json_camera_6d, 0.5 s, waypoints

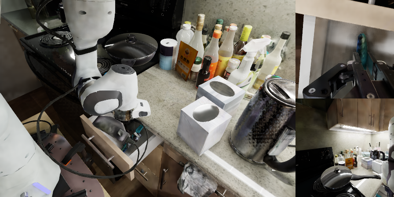R -87 185 726, -5 80 60, -84 -36 42, 18. Camera 534, 0 -73 -68
{"arm": {"position": [-0.087, 0.185, 0.726], "rotation": [-0.547, 0.481, -0.685, -0.836, -0.358, 0.416], "gripper": 0.018}}

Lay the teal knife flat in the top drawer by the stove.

{"arm": {"position": [-0.081, 0.185, 0.733], "rotation": [-0.566, 0.487, -0.665, -0.824, -0.362, 0.437], "gripper": 0.034}}
